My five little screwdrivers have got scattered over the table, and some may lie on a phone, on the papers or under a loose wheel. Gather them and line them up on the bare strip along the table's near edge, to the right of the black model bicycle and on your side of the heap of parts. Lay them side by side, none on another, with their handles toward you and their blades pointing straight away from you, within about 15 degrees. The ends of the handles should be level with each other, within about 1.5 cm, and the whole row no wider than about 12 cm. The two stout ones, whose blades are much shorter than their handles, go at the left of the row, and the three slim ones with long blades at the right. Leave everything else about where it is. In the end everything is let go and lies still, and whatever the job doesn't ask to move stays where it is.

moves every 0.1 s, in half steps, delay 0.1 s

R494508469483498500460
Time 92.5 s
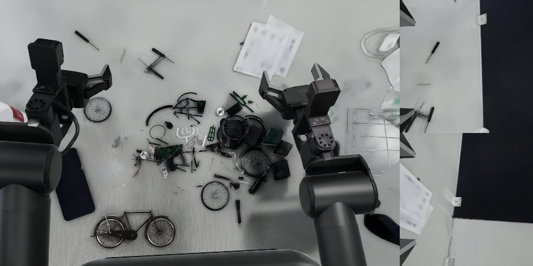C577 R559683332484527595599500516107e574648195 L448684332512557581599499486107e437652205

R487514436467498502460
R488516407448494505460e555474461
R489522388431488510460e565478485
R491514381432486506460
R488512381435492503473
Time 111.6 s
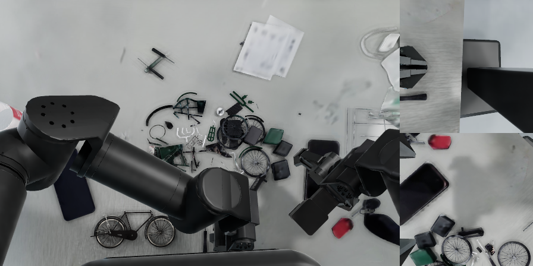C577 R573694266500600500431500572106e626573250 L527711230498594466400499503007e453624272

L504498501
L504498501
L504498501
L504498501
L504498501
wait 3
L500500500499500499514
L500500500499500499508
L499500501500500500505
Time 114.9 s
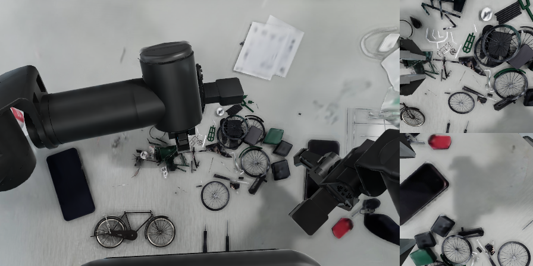C577 R573694266500600500431500572106e626573250 L501698288507593464521463409022e439622274

L475486599524400541500e541436543
L476474619530376546500e529454531
L477462637533356546500e503468520
L473454656537336548500e480482509
L458450671537316548500e458494498
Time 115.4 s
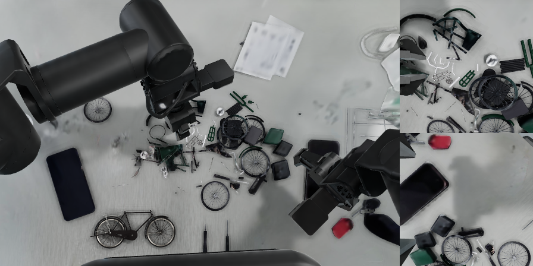C577 R573694266500600500431500572106e626573250 L500703297507597477551477417022e441617277

L432450683533298549500e443504489
L403456690526286548500e438512481
L383464679519284544500e447522476
L375478655509298531500e463526475
L388488625507320518500e486528477
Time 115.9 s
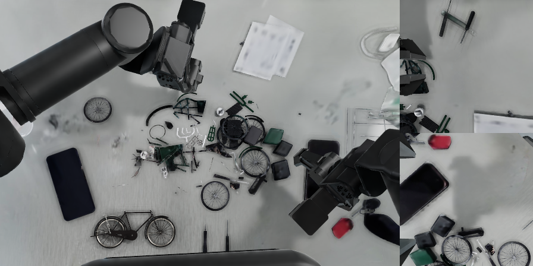C577 R573694266500600500431500572106e626573250 L500698326506599509599496485022e436619276

L408512605509346506500e513530482
L431532592513370496500e539530486
L457546567511410491500
L481548540507450493500
L493526518503478497500
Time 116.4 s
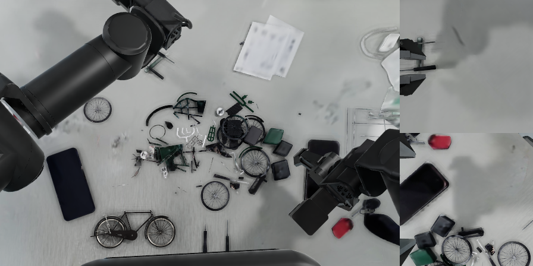C577 R573694266500600500431500572106e626573250 L484703349492598517564492576022e440624273

L499508501500494500500
hold
hold
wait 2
L500510500
L501520499500496500500
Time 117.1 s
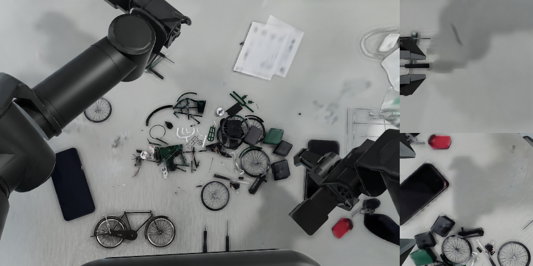C577 R573694266500600500431500572106e626573250 L483705351492598518559491580022e445624272

L503526497
L503528497
L501522499
L503518497
L503510497499502501478
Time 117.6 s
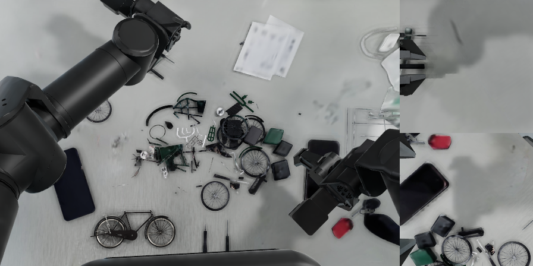C577 R573694266500600500431500572106e626573250 L484711351491598517558491581022e448625272

L501504499499502501478
L503500500500502500488
L503500500500500500493
L503500500500500500493
L501500499500500500493
L501488499
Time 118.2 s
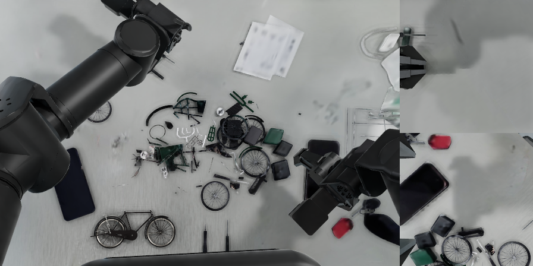C577 R573694266500600500431500572106e626573250 L484711350491598517558491581008e448625272

L501476499
L499460501
L500446503
L500464506e475486509
L501486504e487488507
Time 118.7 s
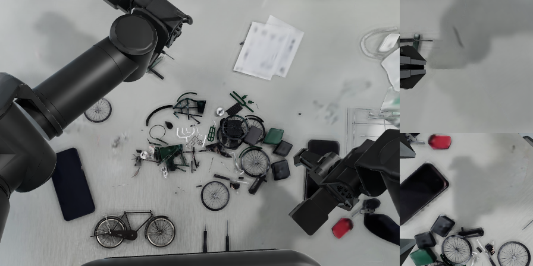C577 R573694266500600500431500572106e626573250 L484703350491598516558492581008e444624272

hold
hold
hold
hold
L504488484496518501493
L511476466493534504493
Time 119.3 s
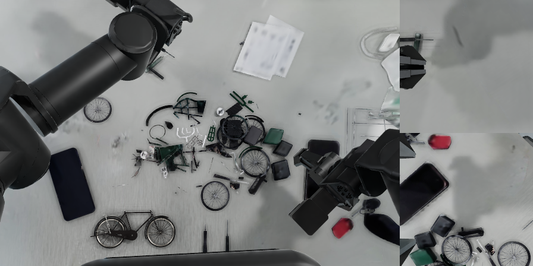C577 R573694266500600500431500572106e626573250 L484702349491598516560492579008e441623273

L517472443490556504493
L525472426487572502493
L522484421487578499493
L525494421489580497493
L523500419491580494493
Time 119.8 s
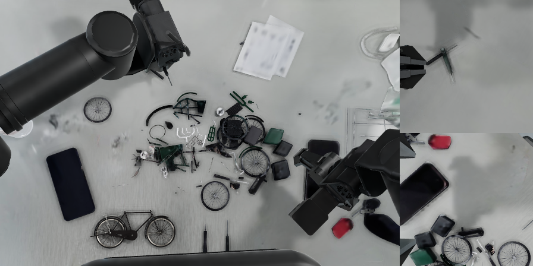C577 R573694266500600500431500572106e626573250 L490697332498600509594499534008e430619274

L523498419491580492493
L521498419496578490493
L522498421497578489493
L522500418500580489493
L522500421501580487493
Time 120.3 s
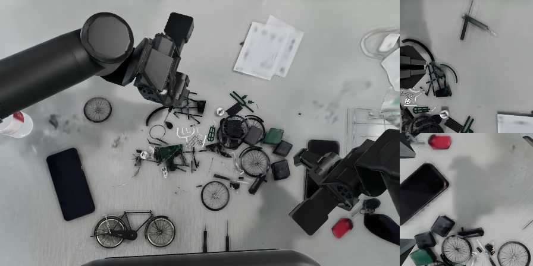C577 R573694266500600500431500572106e626573250 L497697309513599500589488455008e425614276

L523498416501578490493
L523498419503578491493
L530498415504580490493e511498506
L528498415506580491493e513494507
L529498411506580494493
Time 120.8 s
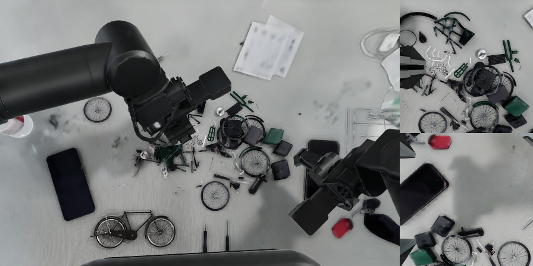C577 R573694266500600500431500572106e626573250 L503697290519598492542484411008e427611278

L526498411506580497493
L522498412504582499493
L520498414504582499493
L519500415503580500493
L519502415500580500493
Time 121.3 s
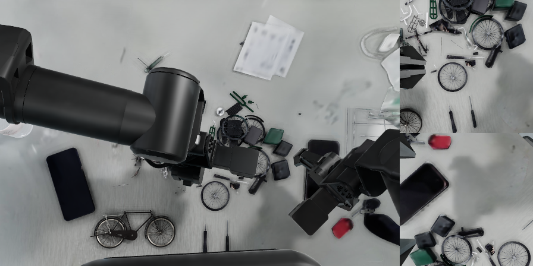C577 R573694266500600500431500572106e626573250 L510696268514597483471487405008e435603283

L519502418500580497493e564468515
L516502418499580496493e562480508
L518504414494580494493
L519504418494580492493
L518526422494578489493e528546486
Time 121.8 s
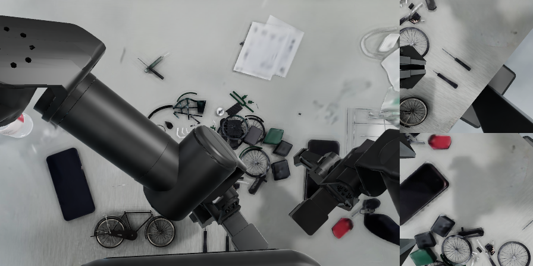C577 R573694266500600500431500572106e626573250 L517696244502596473411490456008e452599286

L519548421493574485493e503594469
L514560424490556487493
L511558441491542489493
L507542470496522493493e493560470
L501530487e483548475
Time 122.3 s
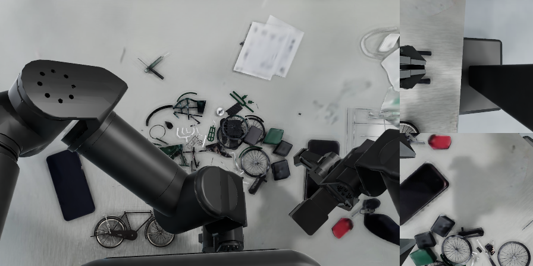C577 R573694266500600500431500572106e626573250 L520708229499595468400500504008e454612280

L504518499
L504512499
L504506501e487520487
L503502500e489518489
L504500499
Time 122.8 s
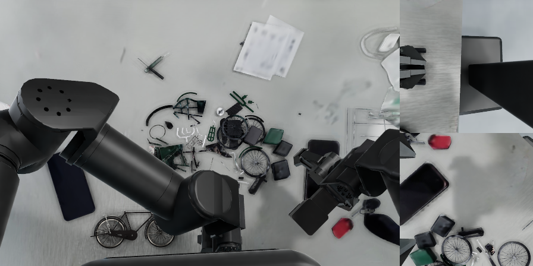C577 R573694266500600500431500572106e626573250 L520711229499595468400499503008e452618277

L504500501
hold
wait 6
L500500500500500500514
L500500500500500500508
L500500500500500500505
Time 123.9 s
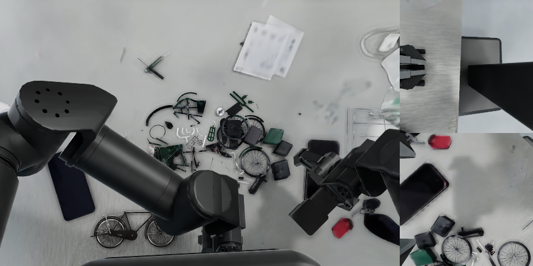C577 R573694266500600500431500572106e626573250 L521711229499595468400500502012e451619276

hold
hold
hold
L500482500
L500464500
L493452527503494503500e462498502
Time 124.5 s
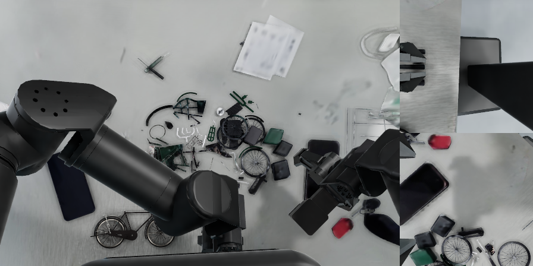C577 R573694266500600500431500572106e626573250 L521709229499595467400500503015e450618277

L482452555506488503500e445498502
L474452586507476504508
L466450612510472507508
L462468633514468508506
L459486636514468508500e442478502
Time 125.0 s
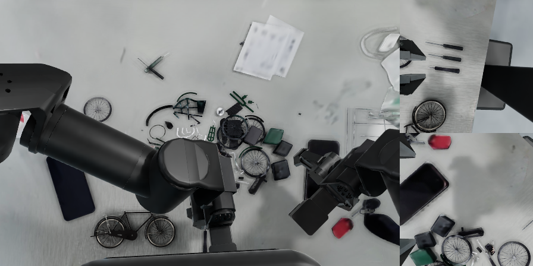C577 R573694266500600500431500572106e626573250 L514698248499596473401495486022e437613279

L456496636513466507500e448486496
L456498633511464506500
L454498635513466507500
L456498639513466507500
L456498636513466504500
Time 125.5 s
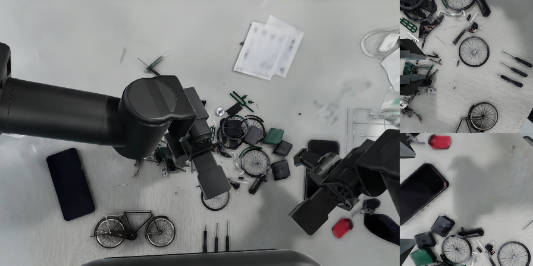C577 R573694266500600500431500572106e626573250 L503697283499599484410492456023e426608279

L456496636513466504500
L454496635511466503500
L456496636513466501500e504502501
L456512633513466501500e517512500
L460530623510466501500
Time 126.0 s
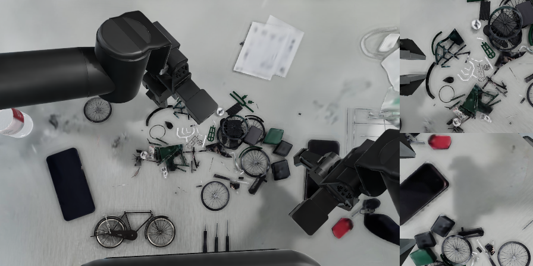C577 R573694266500600500431500572106e626573250 L490698321500600496430497429023e426607280

L471540587507476501500
L481542557504484501500
L493528524501494501500
L501508504
L504500499
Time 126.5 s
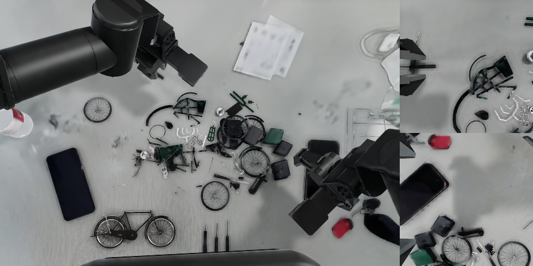C577 R573694266500600500431500572106e626573250 L485705335499600500440500420023e433610280

hold
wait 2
L504510499500498500500
L507522499
L504528496
L501528496
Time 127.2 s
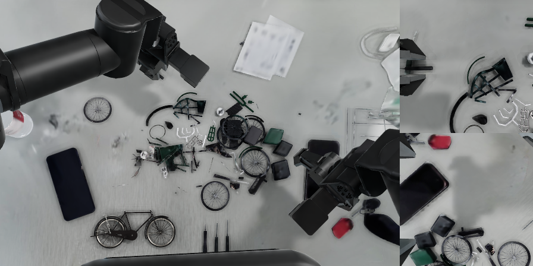C577 R573694266500600500431500572106e626573250 L486707335499600501440500420023e434611280

L499524496
L500518497
L500510497500500500477
L500504497500500500477
L499502499500500500487
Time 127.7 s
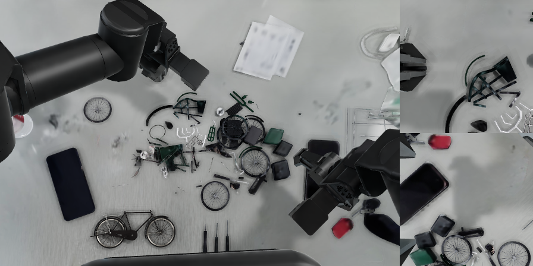C577 R573694266500600500431500572106e626573250 L487711334500600500440500420010e437613279

L499502499500500500495
L499502499500500500495
L499502499499500501495
L499490499
L497478500
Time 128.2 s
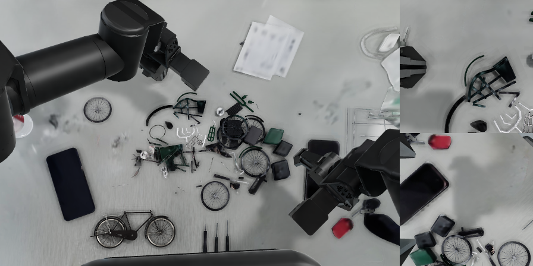C577 R573694266500600500431500572106e626573250 L487711334500600500440500420006e436613279

L499456501
L499442501
L501460504
L501486504
hold
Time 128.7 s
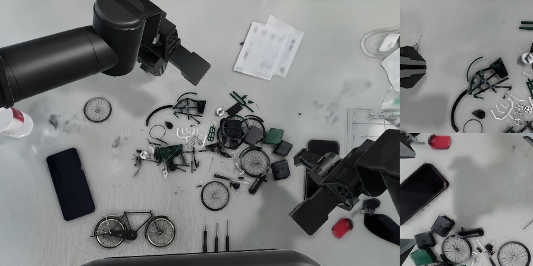C577 R573694266500600500431500572106e626573250 L486703334499600500440500420006e432609280

hold
L511484474499504499495
L521468450497512497495
L540468413494524494495
L549474388493530496495
L557488368491534494495
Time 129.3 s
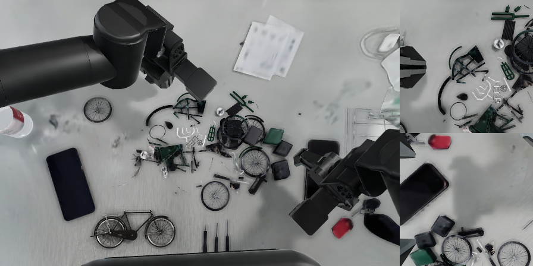C577 R573694266500600500431500572106e626573250 L494697318502600496429499429006e427608279

L557496368490536493495
L554502365490536493495
L555504364493534493495e507528487
L560502362491534492495e515534487
L562502359490536490495
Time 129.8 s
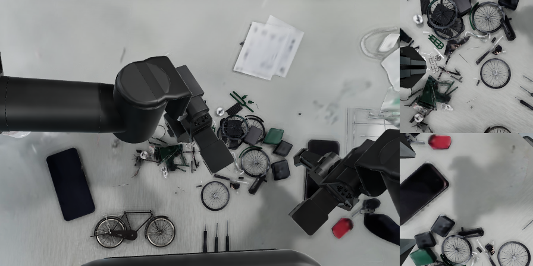C577 R573694266500600500431500572106e626573250 L509697285506599488411500454006e427612278

L560502362491536492495
L560502359491536492495
L558502361491534489495
L557502362493534487495
L554522368494532489495
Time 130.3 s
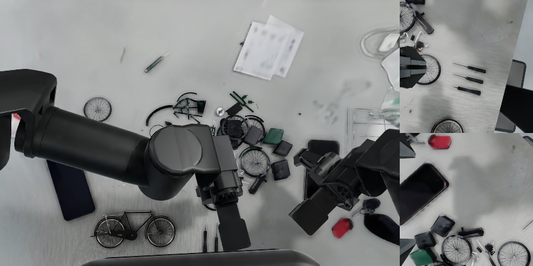C577 R573694266500600500431500572106e626573250 L524697252511597480402507483006e437620275

L554540371494532489495e556560460
L536556401494524494495e542560454
L522560426493516496495
L511544466497508497495
L500530489
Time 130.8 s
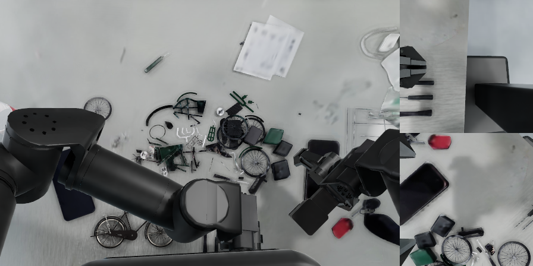C577 R573694266500600500431500572106e626573250 L534708230513596474401514501006e447630268

L499518499e494522477
L499514496e490526473
L501508496
hold
hold
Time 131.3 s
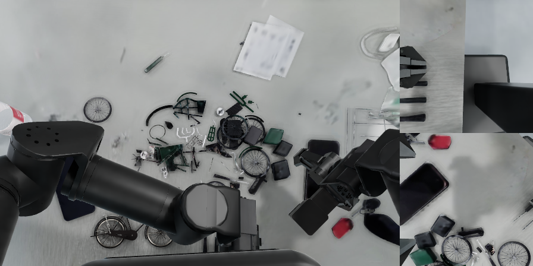C577 R573694266500600500431500572106e626573250 L534711230513596474401514501006e447633264

hold
hold
L499500501500500500514
L499500501501500501508
L499500501501500501505
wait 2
